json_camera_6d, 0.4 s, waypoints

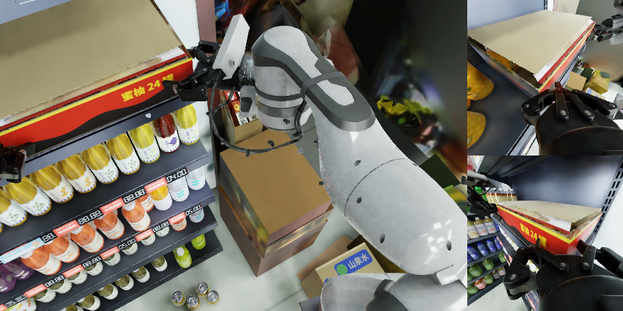R -137 -190 803, -95 -14 30, 27 -85 46, 89. L -396 -13 708, 35 -35 87, 91 37 -21, 0. Camera 660, 0 -49 -87
{"right": {"position": [-0.137, -0.190, 0.803], "rotation": [-0.188, -0.515, -0.836, 0.266, -0.846, 0.461], "gripper": 0.089}, "left": {"position": [-0.396, -0.013, 0.708], "rotation": [0.242, -0.861, -0.447, 0.906, 0.365, -0.214], "gripper": 0.000}}

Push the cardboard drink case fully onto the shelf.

{"right": {"position": [-0.143, -0.187, 0.806], "rotation": [-0.170, -0.526, -0.833, 0.279, -0.837, 0.472], "gripper": 0.088}, "left": {"position": [-0.396, -0.012, 0.704], "rotation": [0.256, -0.847, -0.467, 0.895, 0.390, -0.217], "gripper": 0.000}}
